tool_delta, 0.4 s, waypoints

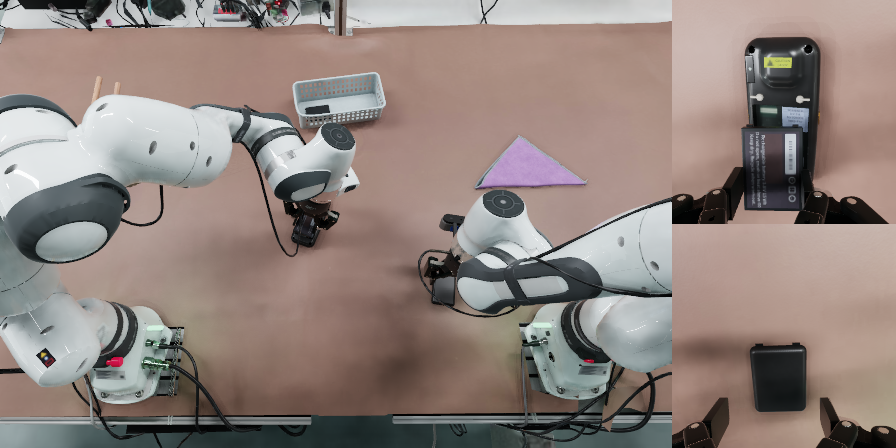R 276 983 212, -3 98 -21, 99 0 -15, 76. L -82 975 365, -23 96 -16, 93 17 -34, 49. Camera 1036, 0 94 35, 100 0 0

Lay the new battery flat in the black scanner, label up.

R500500499500500499499 L503493515502501507460
